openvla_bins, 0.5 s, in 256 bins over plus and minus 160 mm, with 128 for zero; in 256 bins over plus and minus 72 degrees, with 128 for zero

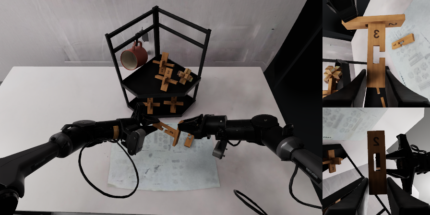R 73 58 579, -87 5 49, -47 25 -85, 24. L -23 58 616, 82 -3 57, -25 87 42, 24. Camera 715, -1 -57 -82

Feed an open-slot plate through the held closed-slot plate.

128 128 128 127 127 128 31 130 124 127 128 128 128 32
